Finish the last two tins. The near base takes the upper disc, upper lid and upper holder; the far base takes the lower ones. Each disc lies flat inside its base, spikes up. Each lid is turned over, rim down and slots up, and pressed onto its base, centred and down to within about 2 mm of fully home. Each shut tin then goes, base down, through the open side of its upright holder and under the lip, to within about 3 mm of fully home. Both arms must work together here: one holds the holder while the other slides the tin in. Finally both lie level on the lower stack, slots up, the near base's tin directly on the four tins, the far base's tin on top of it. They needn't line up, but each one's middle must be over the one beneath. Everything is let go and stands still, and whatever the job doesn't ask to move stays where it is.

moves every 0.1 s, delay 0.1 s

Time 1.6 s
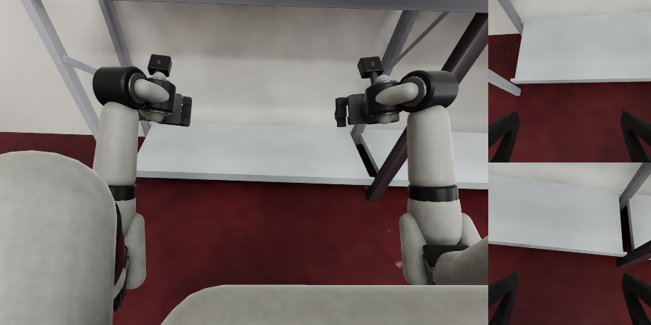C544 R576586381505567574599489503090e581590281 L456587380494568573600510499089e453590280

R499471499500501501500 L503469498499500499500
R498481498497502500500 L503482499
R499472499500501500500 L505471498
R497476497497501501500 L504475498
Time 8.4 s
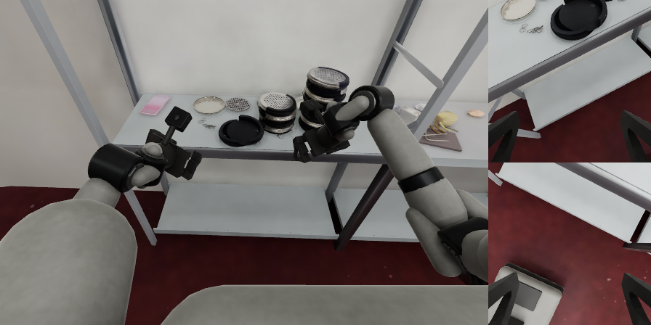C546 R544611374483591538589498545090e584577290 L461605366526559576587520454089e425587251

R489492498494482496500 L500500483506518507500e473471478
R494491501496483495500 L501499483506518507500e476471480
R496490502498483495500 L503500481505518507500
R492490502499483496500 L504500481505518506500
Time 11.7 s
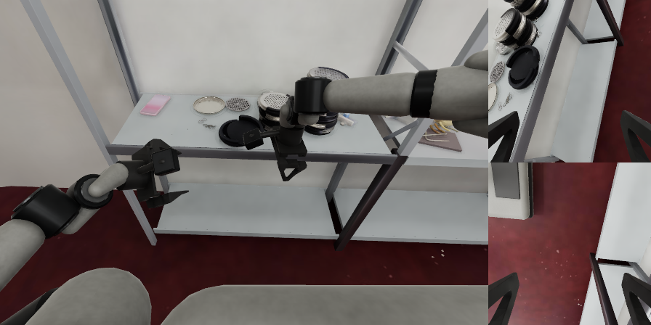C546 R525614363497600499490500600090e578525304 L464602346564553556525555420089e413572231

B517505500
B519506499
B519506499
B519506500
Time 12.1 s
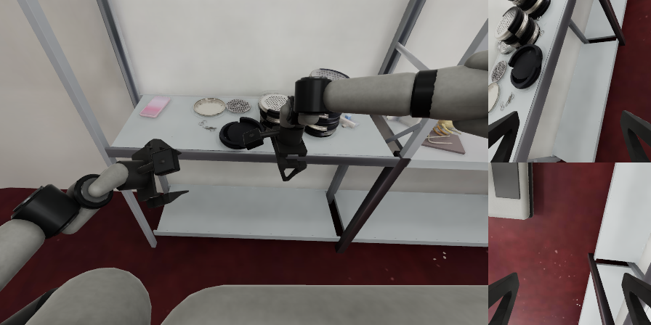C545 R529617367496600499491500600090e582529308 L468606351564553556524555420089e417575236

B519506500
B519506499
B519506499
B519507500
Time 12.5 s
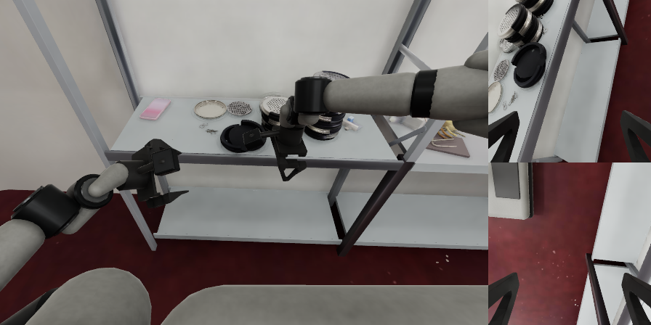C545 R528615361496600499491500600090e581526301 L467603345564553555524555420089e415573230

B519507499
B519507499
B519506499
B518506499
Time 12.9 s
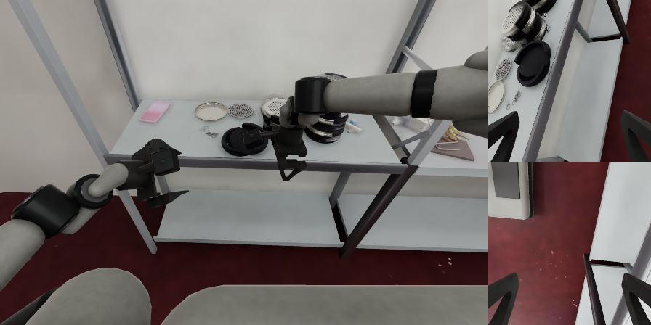C546 R527615361496600499491500600090e579526301 L465603345564553556524555420089e414573230

B518506500
B518506500
B519506499
B519506499
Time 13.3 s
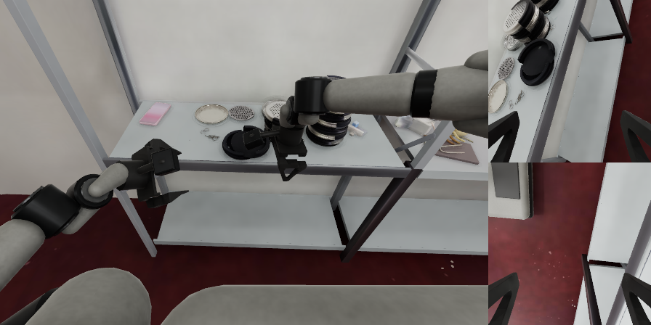C545 R529618362496600499491500600090e581529303 L467606347564553555524555420089e416576232

B519506499
B519506499
B519506499
B519506499
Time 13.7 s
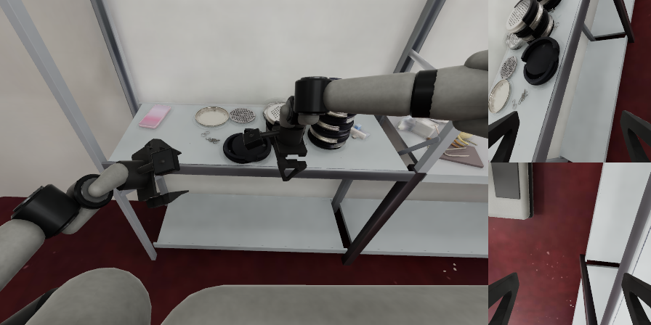C545 R527618363496600499491500600090e579530304 L466606348565553555524555420089e413576233

B519506500
B519506499
B519507499
B519507499
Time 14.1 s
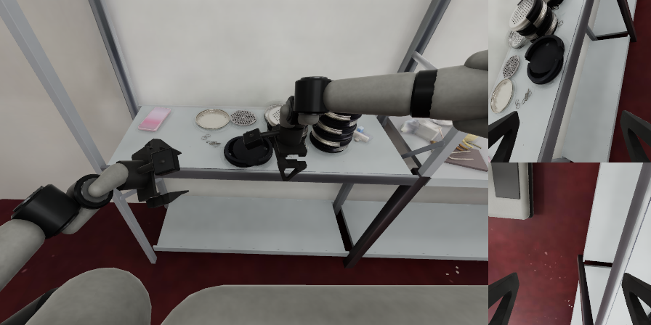C545 R528619364496600499490500599090e581531305 L467608347564553556525555420089e416577232

B519507499
B519506499
B519506500
B518506500
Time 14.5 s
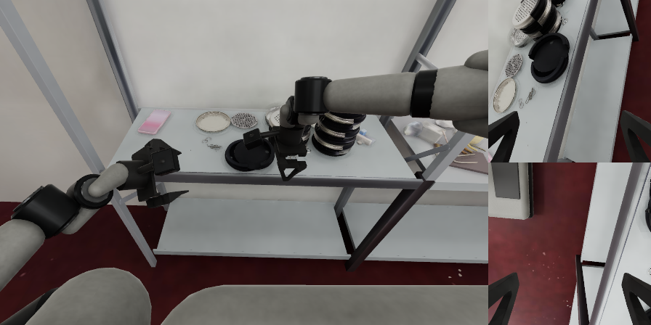C546 R528617362496600499491500600090e580528302 L467605346565553555524555420089e414575231

B518506499
B518506499
B519506499
B519506499
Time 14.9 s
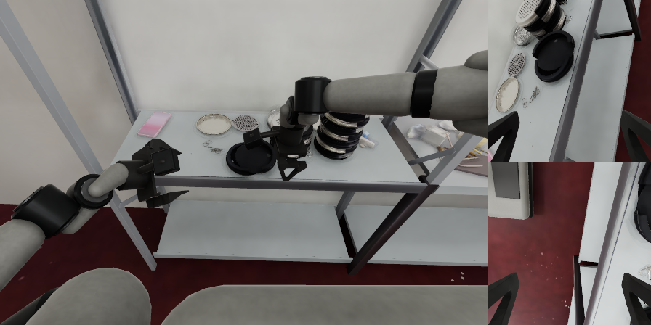C544 R529617365496600499491500600090e582528305 L468605349564553555524555420089e416575234

B519506499
B519506499
B519506499
B519506499
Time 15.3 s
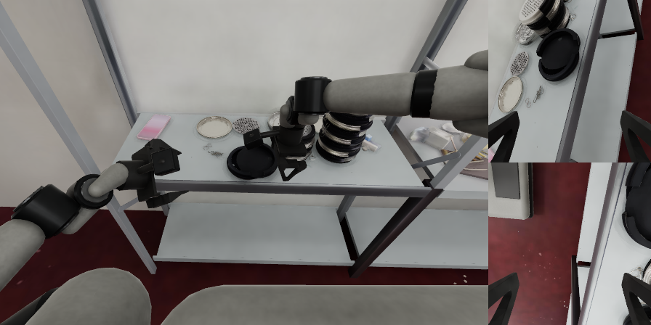C545 R525616364496600499491500600090e578528305 L463605348564553556525555420089e412574233

B519506499
B519507499
B519507500
B519507500
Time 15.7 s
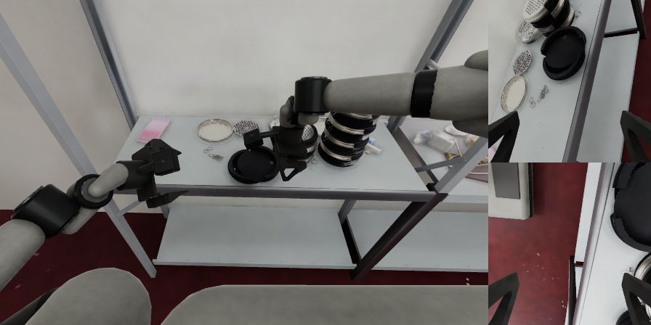C546 R523619363496600499490500600090e576530304 L462607347564553556525555420089e411577232

B519506499
B519506499
B518506499
B518506499
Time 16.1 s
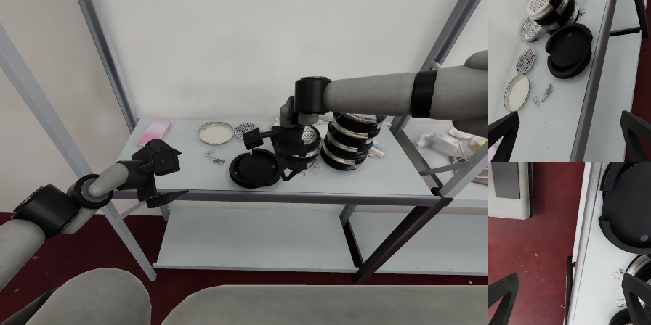C545 R529615362496600499491500600090e582527303 L468603346564553556524555420089e417573231

B518506499
B519506500
B519506499
B519506499
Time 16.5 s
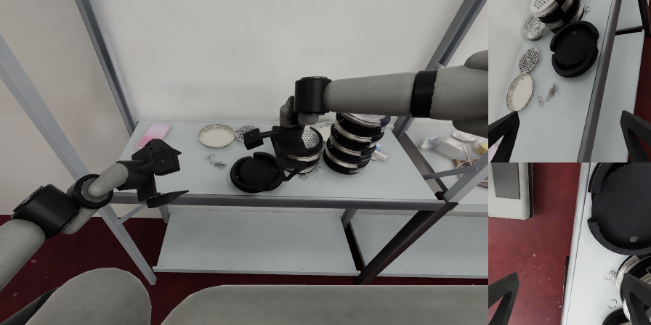C545 R526618364496600499488500599090e580530306 L465607347563553557526555421089e416576231

B519506499
B519506499
B519506499
B519507499
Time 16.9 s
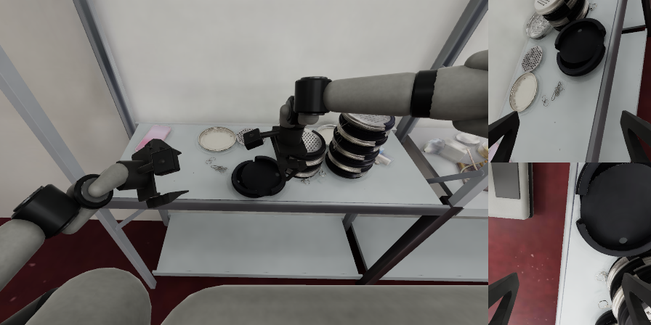C546 R530618360496600499490500599090e584530301 L469606344564553556525555420089e419576228

B519507500
B519507500
B519506499
B518506499
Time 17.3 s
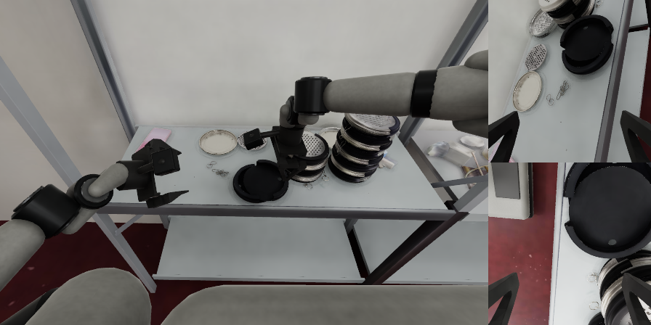C545 R530616362496600499491500600090e583527303 L469604347564553555524555420089e417574232

B518506499
B518506499
B519506499
B519506499
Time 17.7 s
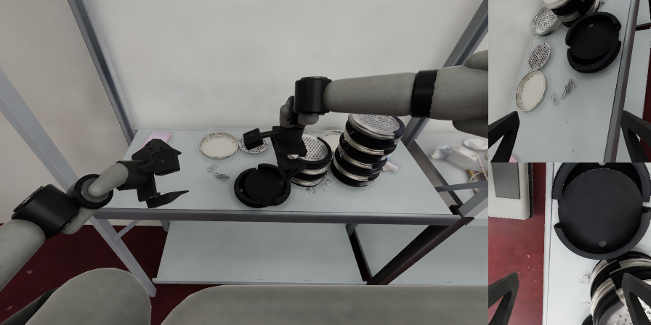C545 R526617362496600499490500600090e580528303 L465605346564553556525555420089e414575231

B519506499
B519506499
B519506500
B519506500
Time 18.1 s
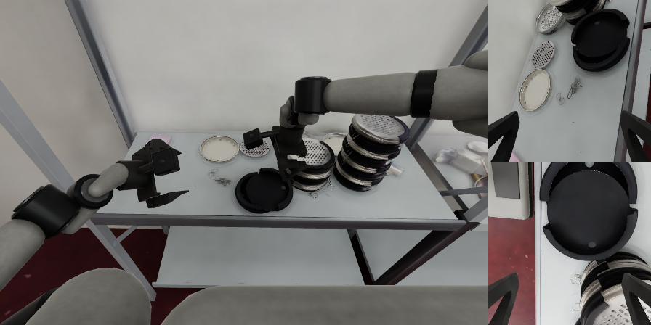C545 R528617364496600499490500600090e581529305 L467606348564553556525555420089e416576232

B519506499
B519506499
B519507499
B519507499
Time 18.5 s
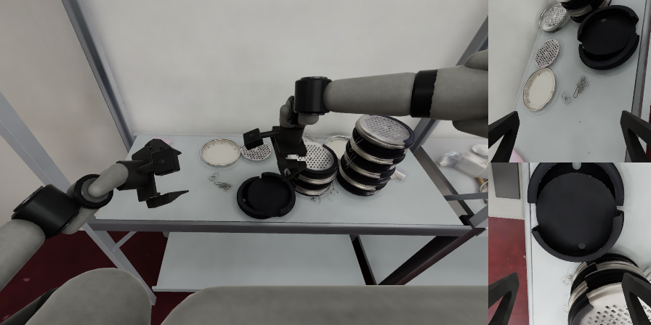C545 R527617363496600499491500600090e580528304 L466605347564553556525555420089e414575232

B518507499
B518506499
B518506500
B519506500
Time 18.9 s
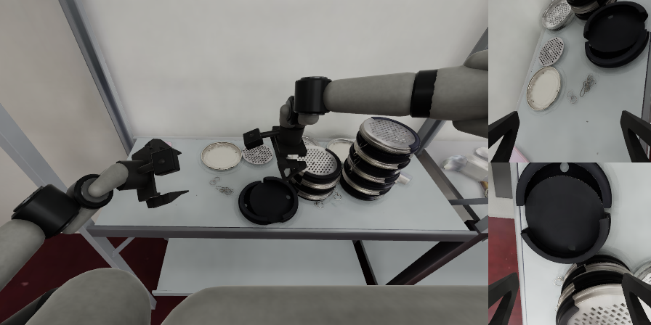C545 R527615360496600499490500600090e580527301 L466604344564553556525555420089e415573229

B519506499
B519506499
B519506499
B519506499
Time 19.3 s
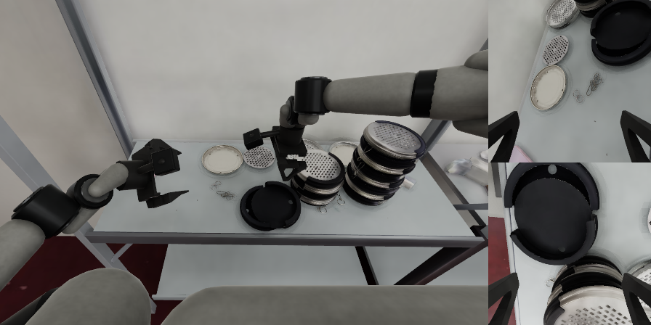C545 R529620362496600499490500600090e582532303 L468608346564553556525555420089e417578231

B519506499
B519506499
B519506499
B519506499
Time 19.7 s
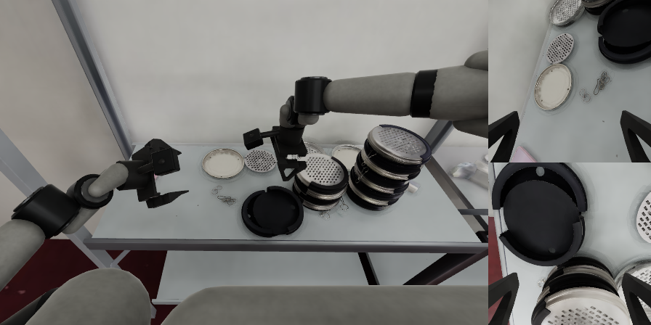C545 R525614362496600499491500600090e578526303 L464603346564553556524555420089e412572231

B519507499
B518507500
B518507500
B518506499
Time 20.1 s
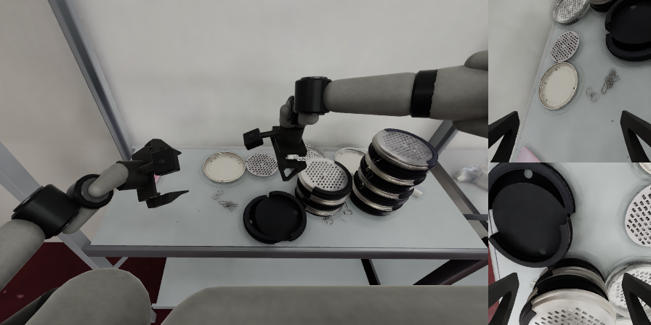C545 R526616363496600499490500600090e579528304 L465605347564553556525555420089e414574232

B519506499
B519506499
B519506499
B519506499
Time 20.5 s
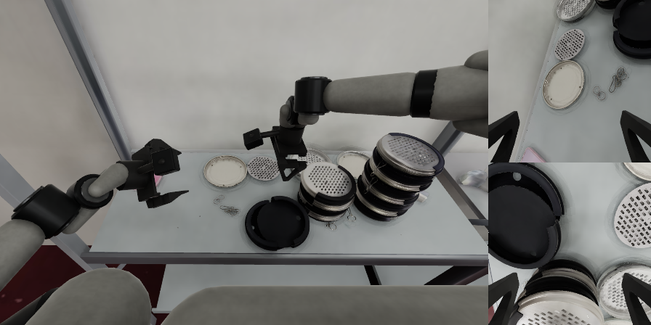C545 R526615364496600499491500600090e579526304 L465603348564553556524555420089e413573233

B519506500
B519506500
B519506499
B519506499
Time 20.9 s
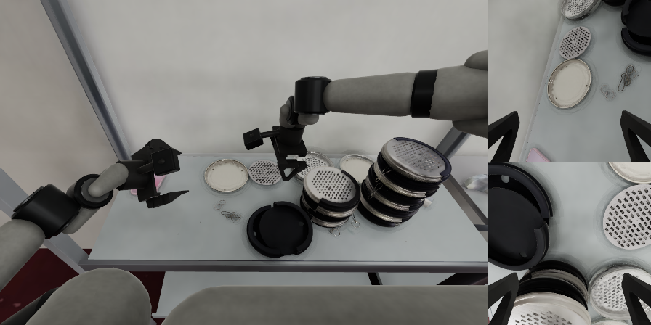C546 R526618359496600499489500599090e579530300 L465607342564553556525555420089e415577226

B519506499
B519507499
B519507499
B518507499
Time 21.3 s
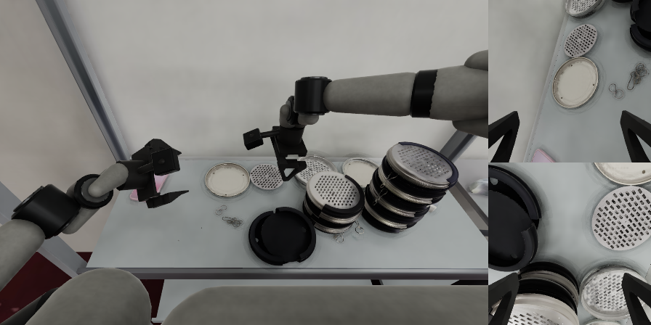C545 R527618361496600499490500600090e580530302 L466607345564553556525555420089e415576230

B518506500
B518506499
B519506499
B514505500
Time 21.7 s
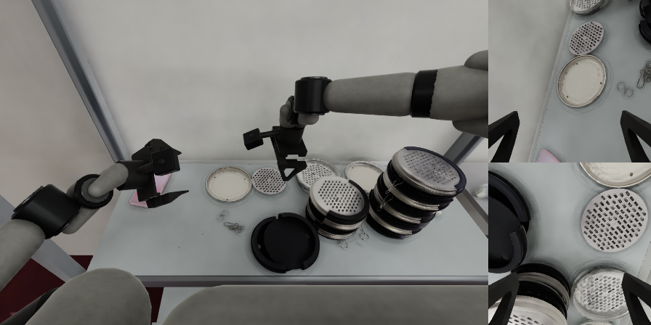C545 R527617364496600499490500600090e580528305 L466605348564553556525555420089e415575233

B509504500
B505502500
hold
hold
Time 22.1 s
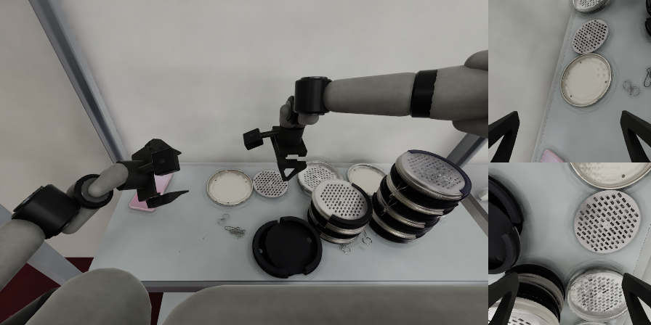C545 R527615367496600499490500600090e580526308 L466603351564553556525555420089e415573236

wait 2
B506502500
B510503500
B514504500
B517505500
B517505500
B513504500
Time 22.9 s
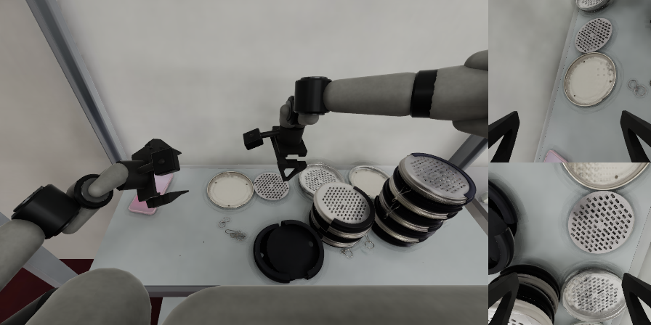C545 R528622363496600499491500600090e581534303 L467611347564553556524555420089e415580232

B508503500
hold
hold
hold
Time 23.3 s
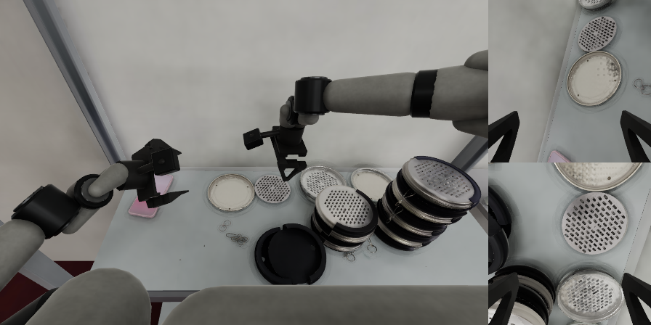C545 R527618362496600499490500600090e580530304 L466606346564553556525555420089e415576231

hold
R504512507500498499500
R507525515500496499500
R509529514499497498500
R507531511498497499500
R504528513499496499500
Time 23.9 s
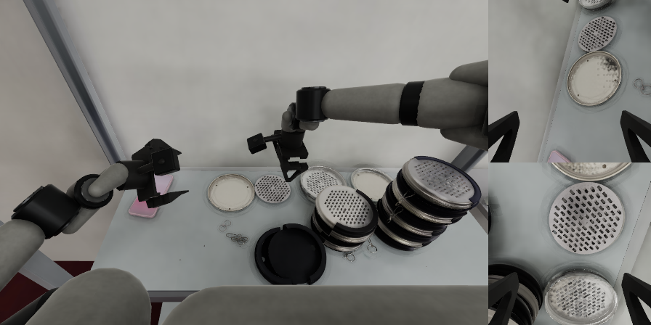C545 R530626368498600500486500599090e578534305 L466606346564553556525555420089e415576231

R506526512499497499500
R502517505
R500514503
R500514503
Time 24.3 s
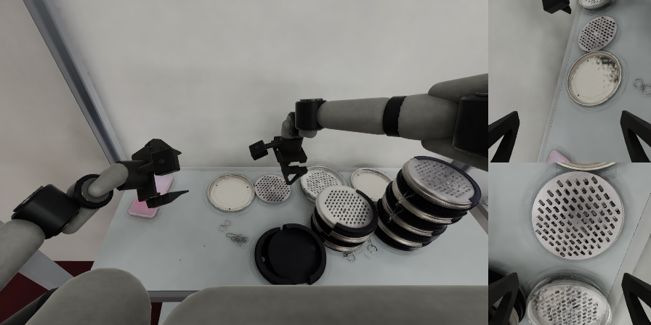C545 R531634373499600499482501598090e574540307 L466606346564553556525555420089e415576231

R502516502500499499500
R501515502
R500511502
R500509502
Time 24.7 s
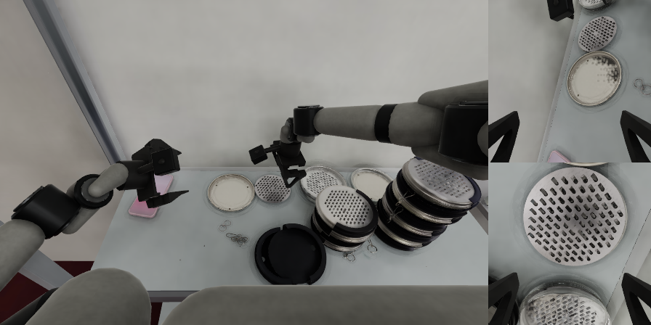C545 R532638373500600499481501598090e572543307 L466606346564553556525555420089e415576231

R501509502
R501509502
R501509502
R500506502
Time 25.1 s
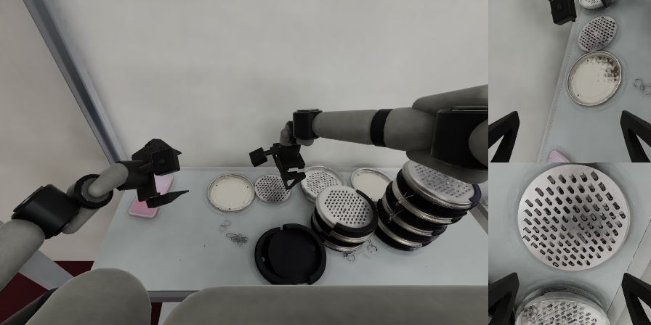C545 R532641374500600498481502598090e571545307 L466606346564553556525555420089e415576231

R500503501
R500502501
R500502501
hold
hold
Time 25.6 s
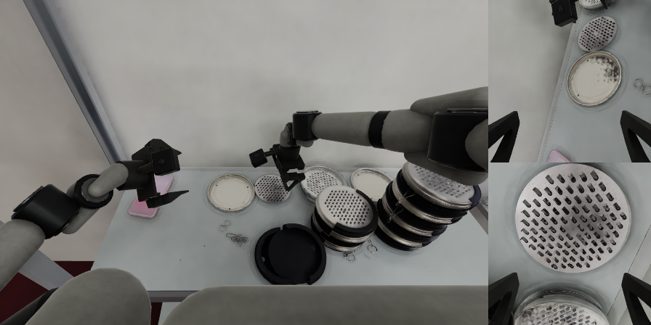C545 R532642374500600498481502598090e570546308 L466606346564553556525555420089e415576231

hold
hold
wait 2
R499506500
R499512500
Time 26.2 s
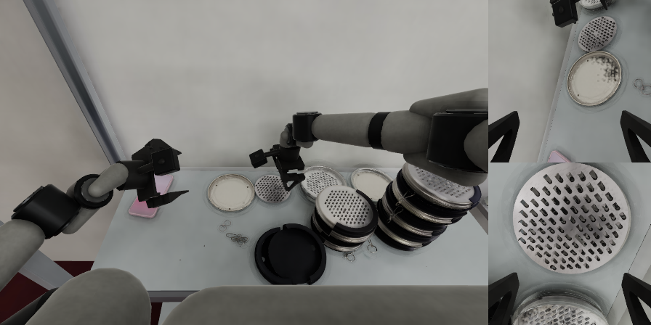C545 R533643375500600499481501598090e570547308 L466606346564553556525555420089e415576231

R499517499
R499517498
R499510499
R498505499
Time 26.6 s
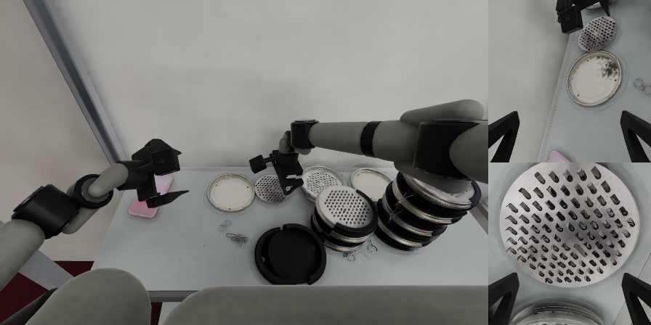C545 R533649374500600499481501598090e568550308 L466606346564553556525555420089e415576231

R499502501
R499503500
R500504499
R496503499
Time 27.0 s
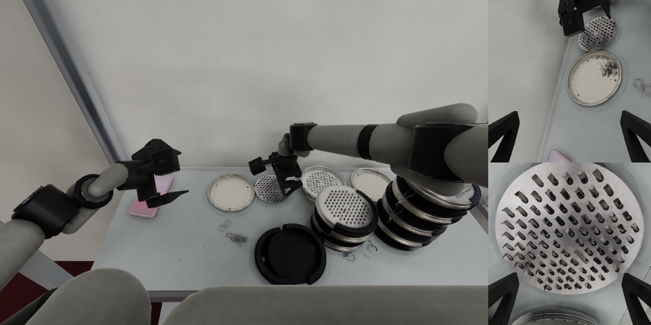C545 R532651374500600499481501598090e567551308 L466606346564553556525555420089e415576231

R493500499
R494499499
R495499499
R495500499
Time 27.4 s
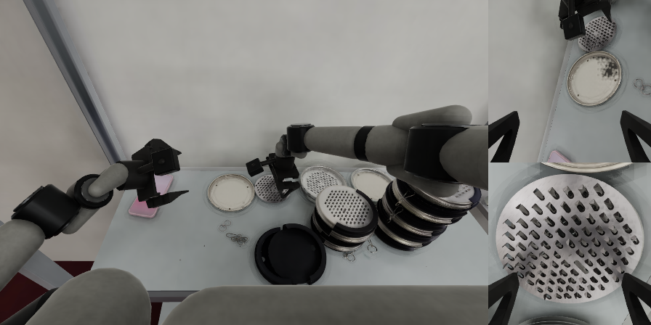C545 R530651374500600499481501598090e566552308 L466606346564553556525555420089e415576231

R495500499
R498501499
R502503500
R503502500
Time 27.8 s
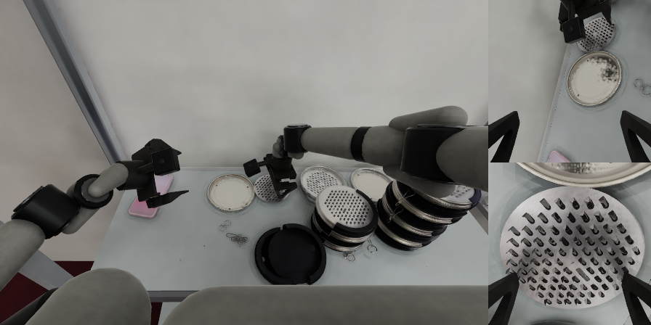C545 R528652374499600499480501598090e565552308 L466606346564553556525555420089e415576231

hold
hold
hold
R500500499500500499495
R500500499500500500495
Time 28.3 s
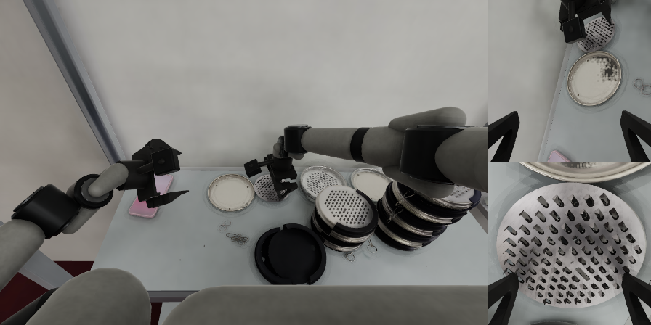C545 R529652374500600499481501598089e564553308 L466606346564553556525555420089e415576231

hold
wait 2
R500500499500500500495
R499500499500500500505
R500499500
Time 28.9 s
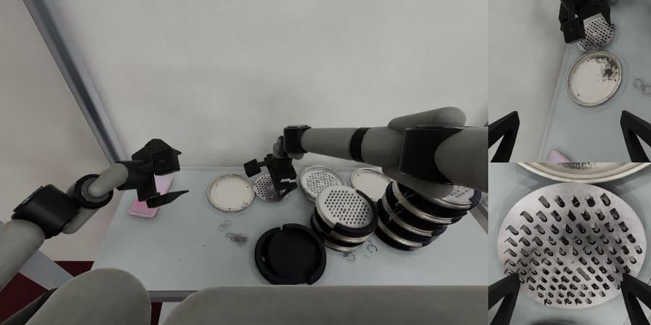C545 R529652374500600499481501598087e564553308 L466606346564553556525555420089e415576231

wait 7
R500496499
R500492499
R505478500
R510466502
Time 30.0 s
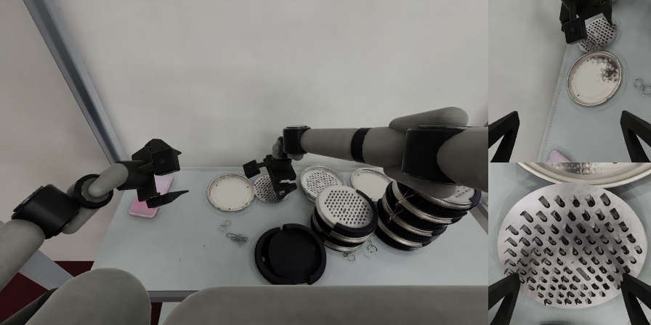C545 R528651373499600499480501598087e566552308 L466606346564553556525555420089e415576231

R510472506
R508486506
R502497500
R500498500
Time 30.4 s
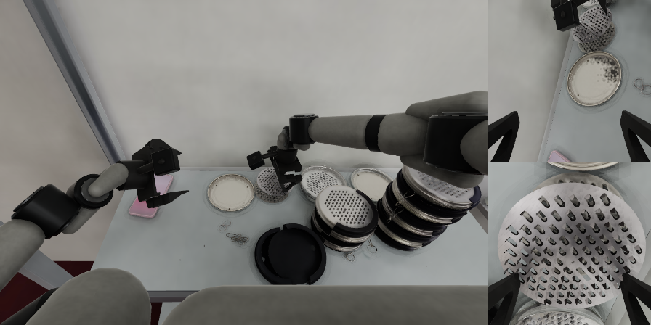C545 R531644374500600500481500598087e570547308 L466606346564553556525555420089e415576231

R500498500
R500498500
R500498500
R500498500
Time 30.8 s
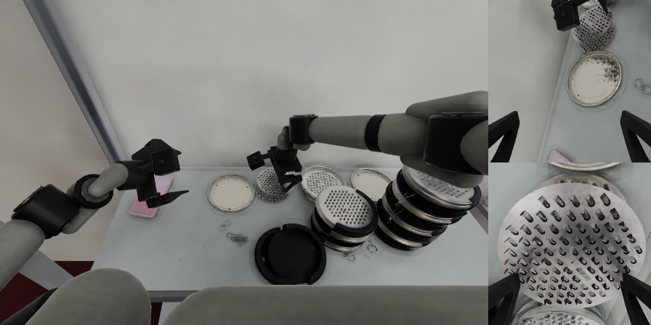C545 R531644374500600500481500598087e569547308 L466606346564553556525555420089e415576231

R501498501
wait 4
R485500499500499500500
R470501498
R462502497500497500500
R460504495500497500500
R463504496500498500500
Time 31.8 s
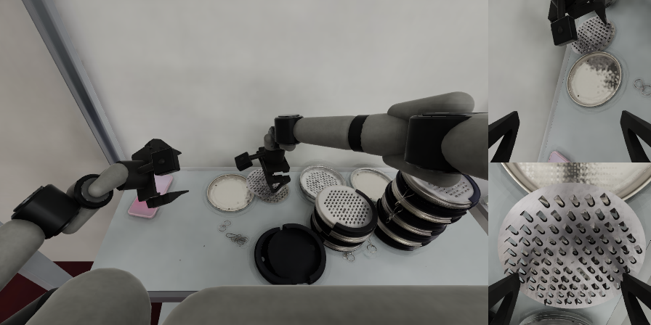C545 R521644373500600499479501598087e563548309 L466606346564553556525555420089e415576231

R466504497
R463503497
R464503496500499500500
R466503496500498500500
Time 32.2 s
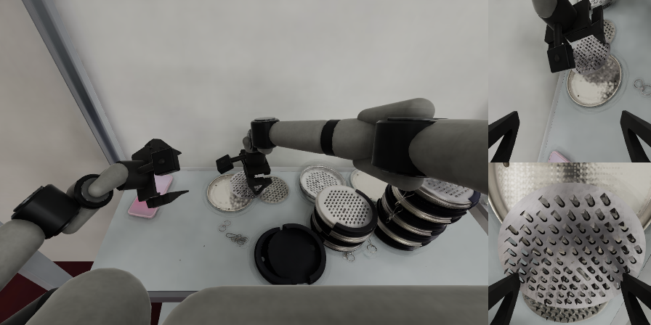C545 R508646372501600499478501597087e553551309 L466606346564553556525555420089e415576231

R477502497
R484506498
R487509499
R488510497500499501500
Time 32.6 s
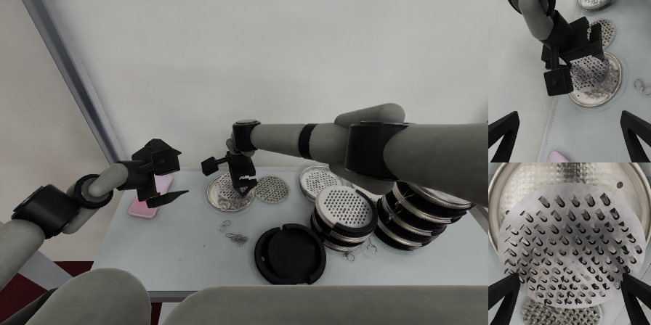C545 R499647371501600500477501597087e545553309 L466606346564553556525555420089e415576231

R486507496e492506498
R491506499
R497508500
R499508500
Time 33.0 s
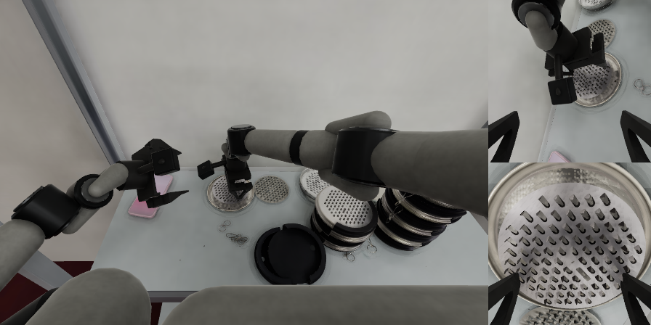C545 R496650370500600499476501597087e541555308 L466606346564553556525555420089e415576231

R498507500
R497507500
R497507500
R498505500
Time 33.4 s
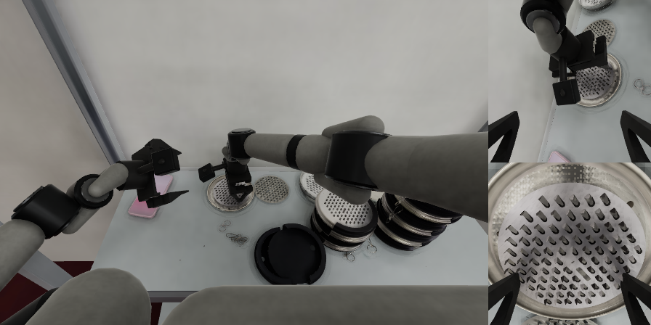C545 R496653370500600499476502597087e539556307 L466606346564553556525555420089e415576231

R498501501
R498500501
R498500501
R498500501
R498500501
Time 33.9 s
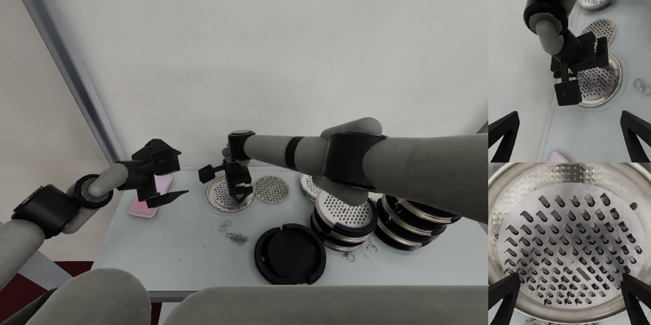C545 R496654370500600499476501597087e539556307 L466606346564553556525555420089e415576231

hold
hold
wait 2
R499500500500500500514
hold
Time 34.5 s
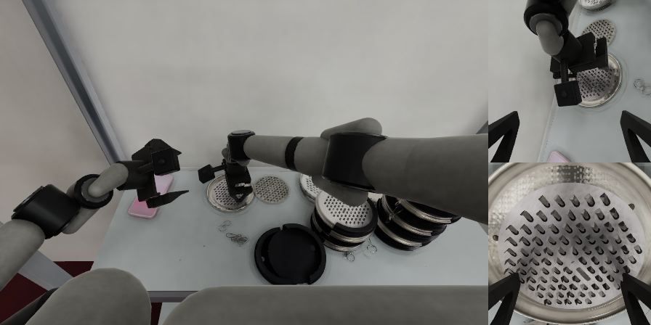C545 R496654370500600499476501597088e539557307 L466606346564553556525555420089e415576231

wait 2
R502500500
hold
R501489500
R501479500
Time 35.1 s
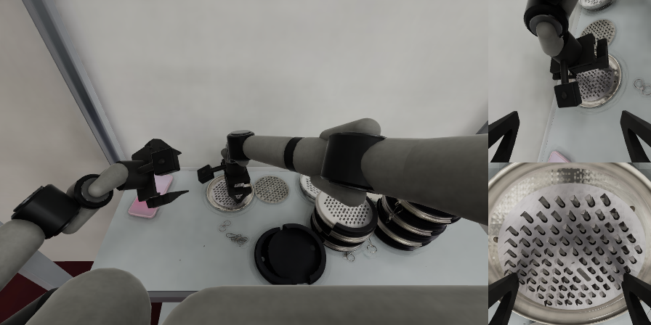C545 R495654370500600499475501597090e539556307 L466606346564553556525555420089e415576231

R511479501501508499493 L503499500504504502500
R522485502501516498493 L507498499507508505500
R527492499501518499489 L507499500509508507491
R527493498501518499494 L507497502510508507491
